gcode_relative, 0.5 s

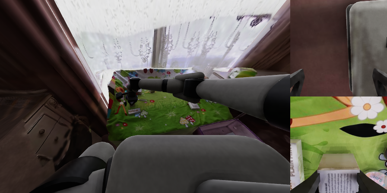R 475 170 35, -4 17 -98, 96 29 1, 35. L 90 291 -298, 21 -1 -98, -6 -100 0, 89. Base. Camera 63 59 535, 69 0 -72, 0 -100 0

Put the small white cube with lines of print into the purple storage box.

T1 G91 G1 X-0.3 Y0.9 Z46.6 A-0.1 B-0.1 C0.3 S31.6
T2 G91 G1 X0.0 Y0.0 Z0.0 A0.0 B0.0 C0.0 S89.3
